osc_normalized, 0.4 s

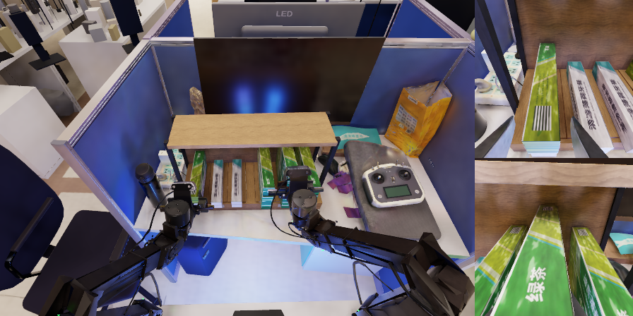R 399 -129 214, 99 0 -12, 0 -100 3, 35. L 369 208 162, 95 -3 -31, -3 -100 1, 54. Camera -84 36 849, 66 1 -75, -1 -100 -3

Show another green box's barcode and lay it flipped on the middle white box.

[0.002, -0.001, 0.000, -0.010, -0.001, 0.009, 0.45, -0.017, 0.000, 0.027, 0.009, 0.007, -0.008, -0.24]
